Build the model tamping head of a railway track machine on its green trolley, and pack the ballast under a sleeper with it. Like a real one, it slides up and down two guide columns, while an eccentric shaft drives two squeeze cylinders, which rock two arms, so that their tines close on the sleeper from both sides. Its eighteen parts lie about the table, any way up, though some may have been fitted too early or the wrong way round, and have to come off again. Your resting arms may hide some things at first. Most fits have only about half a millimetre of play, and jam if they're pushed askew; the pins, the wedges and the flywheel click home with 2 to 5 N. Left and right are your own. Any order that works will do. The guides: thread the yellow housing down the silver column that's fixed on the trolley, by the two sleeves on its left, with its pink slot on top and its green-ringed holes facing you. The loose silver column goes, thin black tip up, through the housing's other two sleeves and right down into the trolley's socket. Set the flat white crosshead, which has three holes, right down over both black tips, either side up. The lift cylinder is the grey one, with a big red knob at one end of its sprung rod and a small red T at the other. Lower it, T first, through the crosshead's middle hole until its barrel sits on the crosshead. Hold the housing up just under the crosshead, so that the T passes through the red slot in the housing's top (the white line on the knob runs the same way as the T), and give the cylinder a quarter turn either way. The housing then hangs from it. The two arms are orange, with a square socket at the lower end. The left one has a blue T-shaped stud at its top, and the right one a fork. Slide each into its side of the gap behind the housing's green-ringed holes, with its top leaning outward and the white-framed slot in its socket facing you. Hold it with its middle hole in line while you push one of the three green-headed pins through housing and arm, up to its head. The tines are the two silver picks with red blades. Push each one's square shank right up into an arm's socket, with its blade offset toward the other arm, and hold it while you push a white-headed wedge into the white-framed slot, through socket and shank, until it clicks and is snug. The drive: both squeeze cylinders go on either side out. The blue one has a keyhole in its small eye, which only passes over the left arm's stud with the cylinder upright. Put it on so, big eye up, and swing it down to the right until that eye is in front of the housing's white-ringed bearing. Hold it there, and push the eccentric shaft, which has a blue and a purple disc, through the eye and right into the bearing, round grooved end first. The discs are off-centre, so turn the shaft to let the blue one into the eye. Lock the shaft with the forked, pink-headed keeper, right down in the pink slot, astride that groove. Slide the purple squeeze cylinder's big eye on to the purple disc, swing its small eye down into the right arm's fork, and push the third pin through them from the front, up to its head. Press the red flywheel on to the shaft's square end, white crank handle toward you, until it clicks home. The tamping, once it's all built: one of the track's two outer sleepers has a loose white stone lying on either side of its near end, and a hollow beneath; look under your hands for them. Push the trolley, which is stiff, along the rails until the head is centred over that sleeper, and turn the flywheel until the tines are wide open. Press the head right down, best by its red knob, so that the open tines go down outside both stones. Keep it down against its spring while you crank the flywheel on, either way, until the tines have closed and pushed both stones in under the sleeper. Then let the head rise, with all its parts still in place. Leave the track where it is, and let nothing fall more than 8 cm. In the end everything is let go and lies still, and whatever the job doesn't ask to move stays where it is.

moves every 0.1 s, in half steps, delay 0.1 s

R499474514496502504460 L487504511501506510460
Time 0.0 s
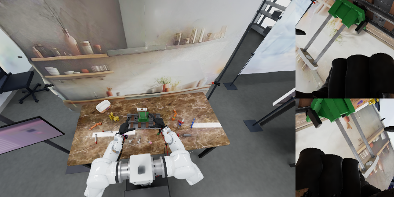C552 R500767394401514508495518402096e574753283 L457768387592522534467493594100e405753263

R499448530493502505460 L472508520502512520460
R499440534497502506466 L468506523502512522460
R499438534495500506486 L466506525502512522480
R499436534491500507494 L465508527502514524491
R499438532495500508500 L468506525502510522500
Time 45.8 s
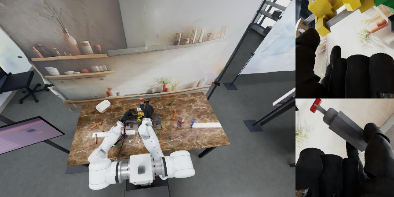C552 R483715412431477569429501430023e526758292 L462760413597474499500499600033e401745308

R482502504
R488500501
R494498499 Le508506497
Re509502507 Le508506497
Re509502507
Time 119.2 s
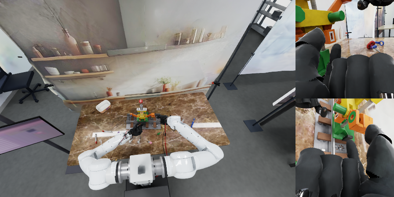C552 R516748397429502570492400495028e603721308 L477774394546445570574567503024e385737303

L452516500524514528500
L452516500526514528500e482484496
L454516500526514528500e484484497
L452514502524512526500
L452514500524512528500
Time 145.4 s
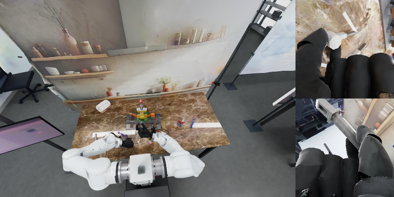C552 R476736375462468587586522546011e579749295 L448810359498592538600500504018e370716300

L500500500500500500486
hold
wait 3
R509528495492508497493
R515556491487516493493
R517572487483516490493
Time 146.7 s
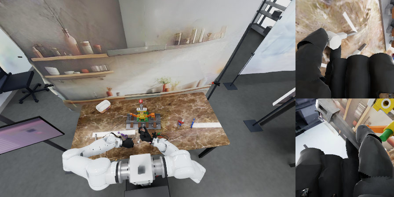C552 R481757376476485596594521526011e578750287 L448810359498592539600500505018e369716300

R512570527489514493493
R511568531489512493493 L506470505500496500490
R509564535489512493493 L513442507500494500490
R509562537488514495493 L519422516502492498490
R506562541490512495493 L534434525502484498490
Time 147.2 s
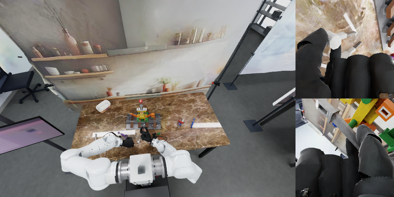C552 R484774383488496599598517513011e573753287 L449804359496593537600501508018e369714300

R506562543490512495493 L547448530502476498490
R508558545490510495493e461514515 L560454529502476498490
R506558545490510495493 L562456528502478498490
R507556551492512495493 L562454528502476498490
R507554551493510493493 L560456527502476498490
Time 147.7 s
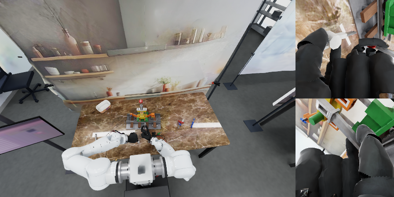C552 R485789394497505600599514502011e564756291 L460793366487592536596502529018e371716303

R505532531496506496493 L562454526500476498490
R503510512 L564454528500474498490
L562454528502476496490e543542532
L562456528502476496490e549544533
L560458525500476496490
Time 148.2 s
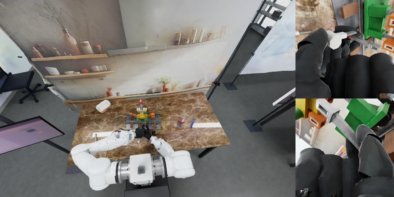C552 R486794398501508600599512498011e560757294 L473783373479592532586502551018e379724311

L558458525500478496490
L537472517500486498490
L531476517502488498490
L526478518502486498490
L531476515500488498490
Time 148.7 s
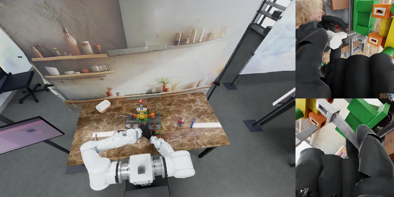C552 R486794399501508600599512498011e560757294 L482776377474592529577502564017e389730318

L525480514500492498490
L521482514502494498490
L515484511502492498490
L515486509500494498490
L513486509500494500490
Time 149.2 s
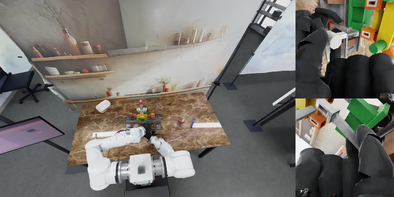C552 R486794399501508600599512498011e560757294 L487773379473592527572501569017e396732322

L513486511500494500490
L513486511502494498490
L507490509
L504494504
L502496504
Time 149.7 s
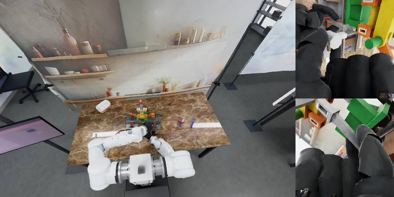C552 R486794399501507600599512498011e560757295 L489771380472592526569501572017e399733324

L502496504
L500496504
L500496504
L500496502
L500498502
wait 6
R499502506502500502493
R497504512502502504493
R497504514
R495504512502502504493
R497504514504502504493
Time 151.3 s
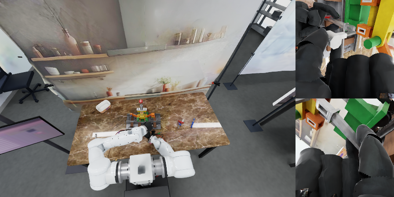C552 R485795400502507600599514497011e558758296 L489771381472592526569501572017e399733324

R497504512
R500500500500500500493
R500500500
hold
hold
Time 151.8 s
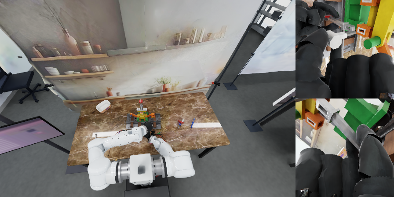C552 R485795400502506600599515497011e557758296 L489771381472592526569501572017e399733324

R499500506
R499500512
R500500500
R500500500
hold
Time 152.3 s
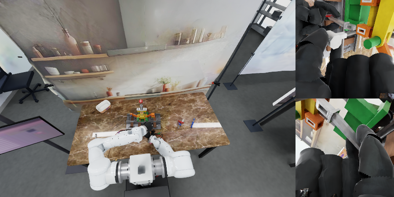C552 R484795401502506600599515497011e556758297 L489771381472592526569501572017e399733324

hold
R501500506
R501500512
R501500514
R501498514502502502493
R501498516
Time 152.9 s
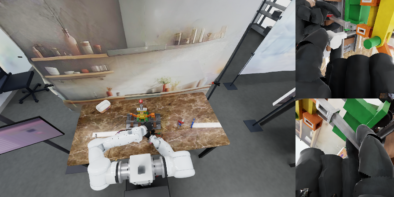C552 R484795402502506600599515497010e556758298 L489771381472592526569501572017e399733324

R500500500500500500493
R500500500
hold
R500500498
R500498498
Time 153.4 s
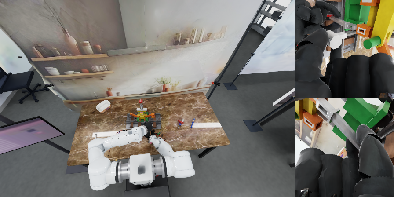C552 R484795402502506600599515497010e556758298 L489771381472592526569501572017e399733324

hold
hold
R502500504
R503502510
R503502516
R500500518502502502493
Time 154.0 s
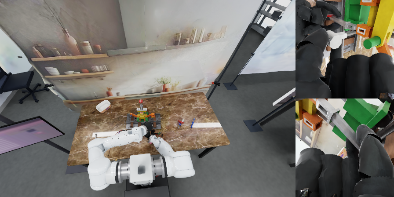C552 R484795402502506600599515497010e556758298 L489771381472592526569501572017e399733324

R500500500500500500493
R500500500
R500500504
hold
hold
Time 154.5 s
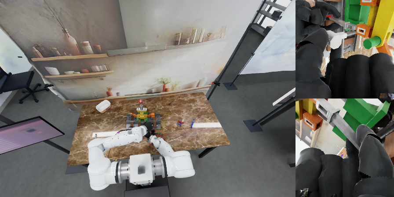C552 R485795402502506600599514497010e556758298 L489771381472592526569501572017e399733324

R499498508
R499496514
R499496512
R501496512502502500493
R503496514
R501496512
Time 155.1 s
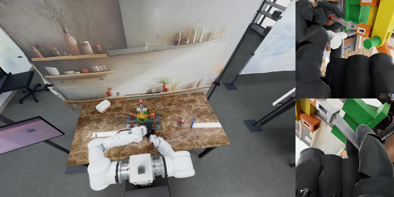C552 R485795404502506600599514497010e556758299 L489771381472592526569501572017e399733324

R503494512502502496493
R505492512503502492493
R509490511501502488493
R513488507501500484493
R510482503503500490493
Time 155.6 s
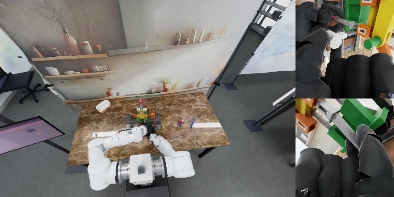C552 R486795406503505600600507496010e556757300 L489771381472592526569501572017e399733324

R504478502
R500500500500500500493
R500500500
hold
R498490502
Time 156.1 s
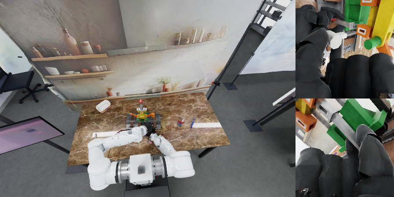C552 R486794405503505600600503497010e559757299 L489771381472592526569501572017e399733324

R502494504504502504493
R503494506504502504493
R501494506
R499494506
R500496504
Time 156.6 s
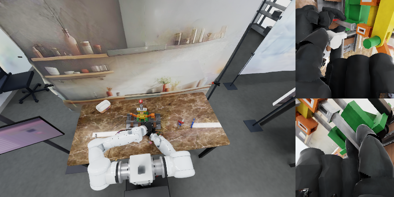C552 R487793406504504600600504496010e558757299 L489771381472592526569501572017e399733324

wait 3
R498492502
R498486500
R500488500
R502492498
R502488498
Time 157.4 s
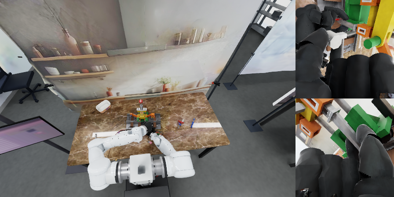C552 R486791406504504600600505496011e559757299 L489771381472592526569501572017e399733324

R502488498
R502488500
R502488500
R502486500
R502486500
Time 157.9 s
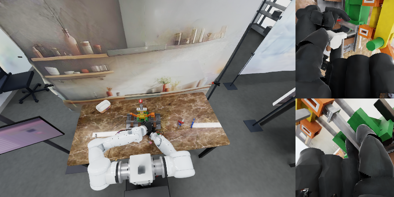C552 R487789406504504600600504496011e560757298 L489771381472592526569501572017e399733324

R500500500
R500500500500500500493
hold
hold
hold
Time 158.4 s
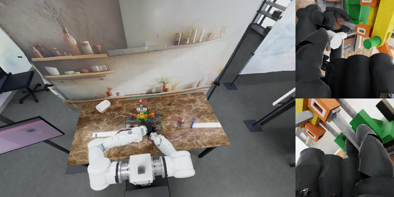C552 R486788406504504600600504496011e560757298 L489771381472592526569501572017e399733324

R502500498498500500493
R502498496494500499493
R502496500500500500493
R502496504510500501493
R500498504506500501493
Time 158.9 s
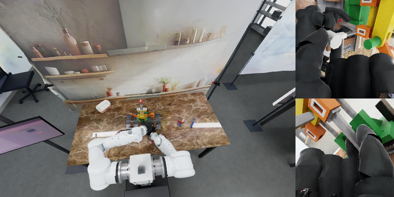C552 R487788406503505600600504496011e561757297 L489771381472592526569501572017e399733324

R498498500498500500493
hold
hold
hold
hold
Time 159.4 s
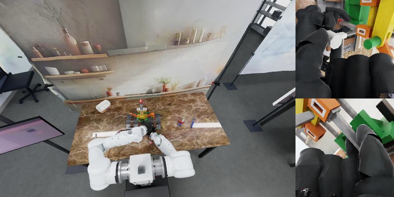C552 R486788406503504600600504497011e560757298 L489771381472592526569501572017e399733324

L501498506504498498490
L501496512507496495490
L503500512509494493490
L499504508506494497490
L500506498
L502504496
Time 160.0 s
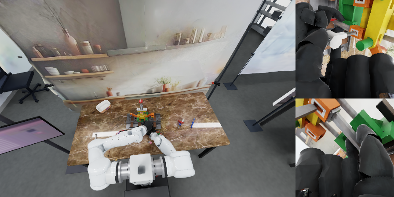C552 R487788406503504600600504497011e561757298 L489770384474592531566494575017e399733323

L502502496
L502504496
L502504496
L502504496
L502502496
L502502496
L502502504
L501502510
L501502510
L501498512
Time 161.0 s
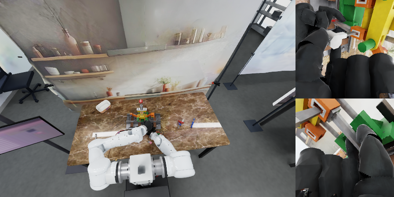C552 R487788406503504600600504496011e561757298 L489771385474592530566494575017e399733323

L501498514
L501498512
L501498512
L501498514
L501498512
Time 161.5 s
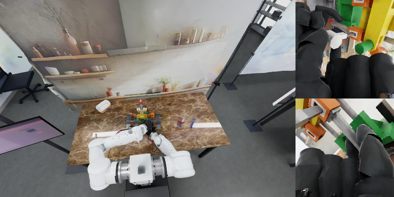C552 R487788406504504600600504496011e561757298 L490771387474592530566494575017e400733324

L501498512500502498490
L501498514
L499498514
L499498514
L498498518
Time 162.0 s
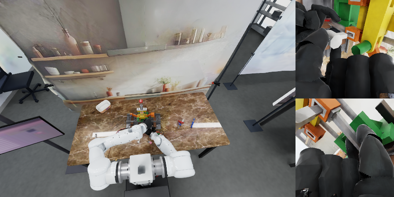C552 R487788406504504600600504496011e561757298 L490771389475592530567494574016e400733324

L500500500
L500500500500500500490
hold
hold
hold
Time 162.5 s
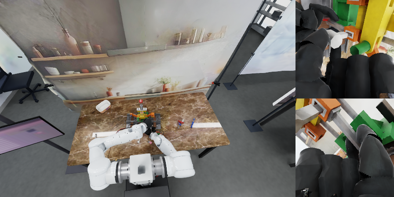C552 R487788406503504600600504496011e561757298 L490771390475592530567494574016e400733325

L500500500
L498496500500498502490
hold
hold
hold
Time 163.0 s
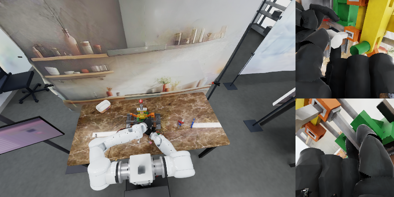C552 R486788406503504600600504497011e560757298 L490771390474592530567495574016e401733325

hold
hold
hold
R500502500
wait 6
L499500508
L501500514
L499500512
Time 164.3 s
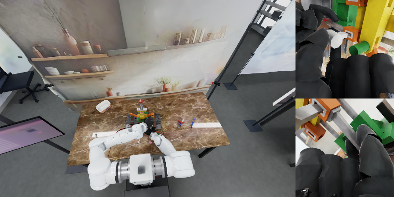C552 R487788406504504600600504496011e560757298 L490771391474592530567495574016e401732325

L499500510
L499500510
L499500512
L497498512
L500500500
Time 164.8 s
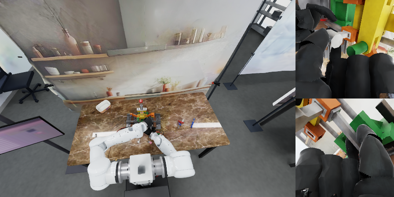C552 R487788406504504600600504496011e560757298 L490771392474592530567495574016e401732326

hold
hold
hold
R500502500500500500515 L500502500498502500519
R500502500500500500515 L500502500498502500519
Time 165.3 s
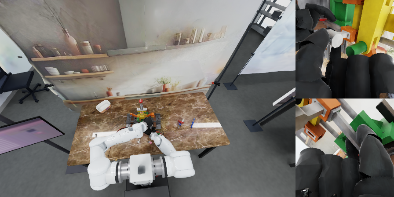C552 R487788406504504600600504496011e560757298 L490771392474592530567495574015e402732326

R500502500500500500511 L500502500500500500516
hold
hold
hold
hold
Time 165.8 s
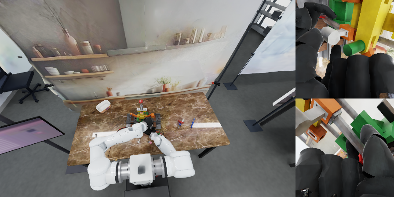C552 R486788406503504600600504497019e560757297 L490771393474592530567494574028e402732326

hold
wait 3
R501496484 L518488480
R501494468 L534474459
R501498470 L535476463
R503498470 L493492467498506498500
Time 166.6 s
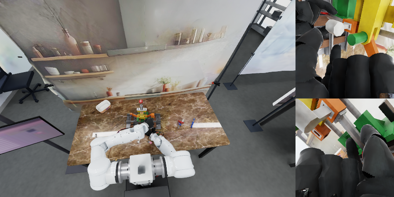C552 R486787403504504600600504496019e562757295 L493768388473592530567495574028e402733326

R505494468 L453504466498508500500
R503496464 L437506464498508500500
R502500478 L437506468498508500500
R501502490 L432506470498508500500
L430508472498506500500
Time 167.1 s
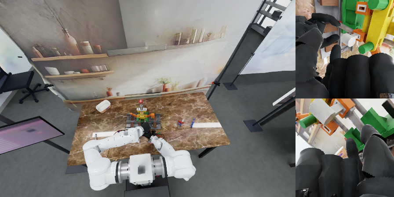C552 R487786397504504600600504496019e564756290 L483769380476592530572496570028e391730319

L430510474500506500500
L430510474500508500500
L430510476498506500500
L428510477498506500500
L428510477500506500500
